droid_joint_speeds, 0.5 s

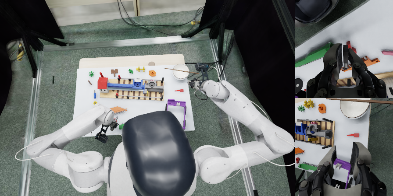R joints 36 -12 -43 -118 32 32 34, 458 -270 204, 55 30 -78, -1 -93 -36, 29. L joints 58 -32 -29 -124 -153 -26 85, 253 222 54, -8 -1 -100, 50 87 -5, 10. Camera 9 16 1235, 33 -2 -94, -5 -100 0

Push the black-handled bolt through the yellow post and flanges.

[0.00, 0.00, 0.00, 0.00, 0.00, 0.00, 0.00, 0.77, -0.37, -0.14, 0.33, 0.09, -0.04, 0.56, -0.02, 1.00]
